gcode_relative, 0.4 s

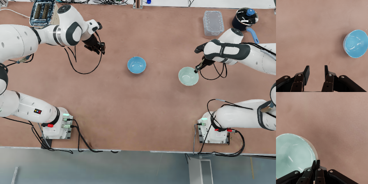R 325 -406 127, -16 25 -96, 56 -77 -30, 4. L 402 235 202, -4 -29 -96, -15 -95 29, 36. Camera -155 -12 1124, 30 0 -95, 3 -100 1

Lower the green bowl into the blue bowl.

T1 G91 G1 X-0.5 Y0.0 Z-0.4 A0.0 B0.0 C0.0 S0.0
T2 G91 G1 X0.1 Y0.4 Z-0.2 A0.0 B0.0 C0.0 S35.7
